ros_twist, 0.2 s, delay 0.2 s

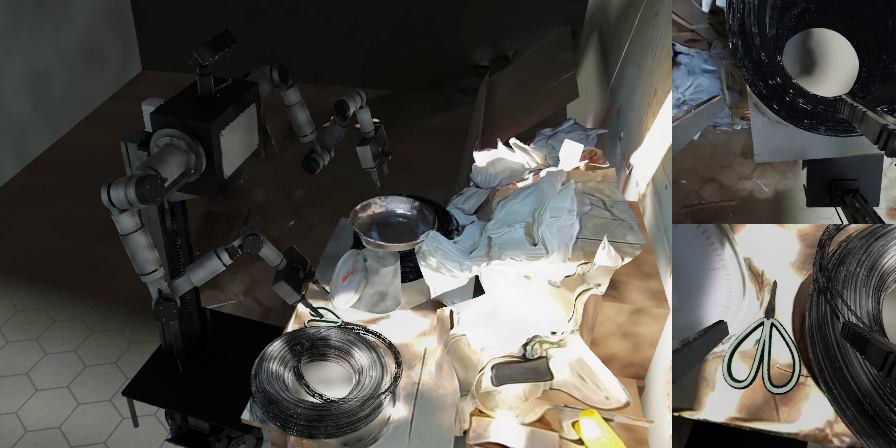R 373 -106 103, 62 17 -76, 21 -98 -4, 92. L 399 402 236, 30 1 -95, 0 -100 -1, 92. Camera 913 -1474 1389, -28 78 -56, 94 34 0

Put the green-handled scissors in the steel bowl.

right_twist: {linear: {x: -0.001, y: -0.003, z: 0.000}, angular: {x: 0.00, y: 0.00, z: 0.00}}
right_gripper: {position: 0.092}
left_twist: {linear: {x: 0.000, y: 0.000, z: 0.000}, angular: {x: 0.00, y: 0.00, z: 0.00}}
left_gripper: {position: 0.092}
